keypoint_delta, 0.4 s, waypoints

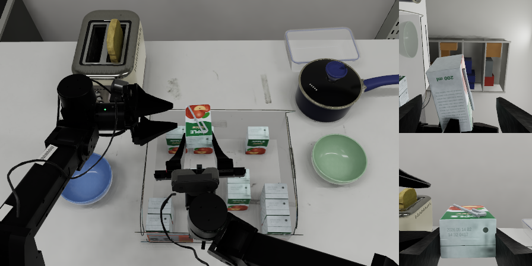R -9 654 366, -3 -8 100, 100 -2 3, 50. L -69 645 411, 100 5 3, 5 -100 2, 69. Camera 898, -1 87 50, 100 1 0

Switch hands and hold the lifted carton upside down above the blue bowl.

R494505511523456496502459490 L506498507497486489504495487
